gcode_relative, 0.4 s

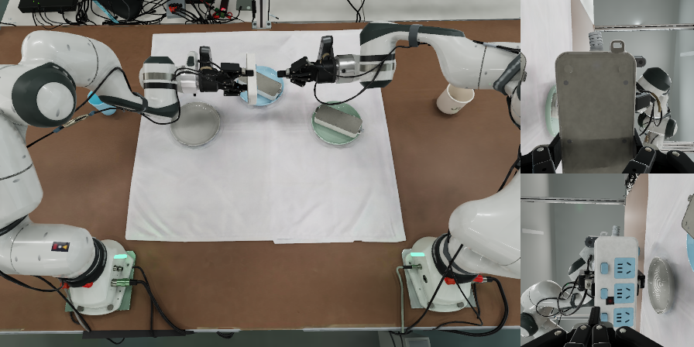R 564 -48 211, -4 100 -3, 3 -3 -100, 0. L 562 47 183, 0 -100 -4, 0 -4 100, 71. Camera -95 18 1033, 36 1 -93, -1 -100 -1

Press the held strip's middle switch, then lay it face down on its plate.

T1 G91 G1 X-0.2 Y0.5 Z0.2 A-0.4 B-0.2 C0.0 S0.3
T2 G91 G1 X0.1 Y0.1 Z0.1 A-0.1 B0.0 C0.3 S30.4
